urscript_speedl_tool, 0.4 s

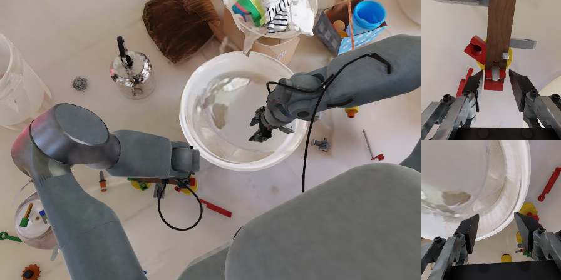R 131 898 321, -28 96 4, -9 1 -100, 49. L -86 1068 199, 1 100 0, 1 0 100, 34. Camera 1198, 0 95 31, 100 0 0

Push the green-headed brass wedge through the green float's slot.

speedl(in_tool([0.000, 0.000, 0.000, 0.00, 0.00, 0.00]), a=5) # right
rq_move(130) # right
speedl(in_tool([-0.002, 0.000, -0.029, 0.00, 0.00, 0.00]), a=5) # left
rq_move(167) # left
